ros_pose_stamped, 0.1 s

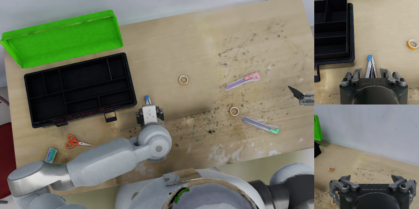R 304 -453 255, 76 33 -57, 39 -92 -1, 102. L 349 24 46, 51 -4 -86, -7 -100 0, 48. Camera 95 49 1343, 20 -4 -98, -21 -98 0
right_pose: {position: {x: 0.3044, y: -0.4529, z: 0.2549}, orientation: {x: -0.869, y: -0.172, z: -0.454, w: 0.098}}
right_gripper: {position: 0.1018}
left_pose: {position: {x: 0.3491, y: 0.0243, z: 0.0458}, orientation: {x: 0.964, y: -0.035, z: 0.264, w: 0.009}}
left_gripper: {position: 0.0481}

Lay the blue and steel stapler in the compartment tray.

left_pose: {position: {x: 0.3515, y: 0.0255, z: 0.0339}, orientation: {x: 0.964, y: -0.034, z: 0.265, w: 0.010}}
left_gripper: {position: 0.0476}
